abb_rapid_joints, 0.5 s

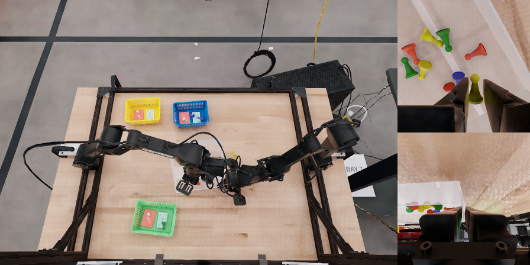R joints 16 102 31 31 5 8, -96 -74 32, -12 77 -63, -99 -13 2, 2. L joints -8 130 105 -66 0 19, -61 31 55, 0 1 -100, -89 46 0, 9. Camera -315 5 1036, 41 1 -91, 1 -100 -1
T_ROB_R: MoveAbsJ [16.5,101.9,31.4,31.0,5.3,7.8], vmax, fine, tool0;
T_ROB_R: g_MoveTo 2.4;
T_ROB_L: MoveAbsJ [-7.7,129.6,105.1,-65.7,0.0,19.3], vmax, fine, tool0;
T_ROB_L: g_MoveTo 9.4;

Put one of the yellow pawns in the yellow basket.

T_ROB_R: g_MoveTo 0.0;
T_ROB_L: MoveAbsJ [10.9,121.2,95.7,-64.9,0.0,21.4], vmax, fine, tool0;
T_ROB_L: g_MoveTo 0.0;
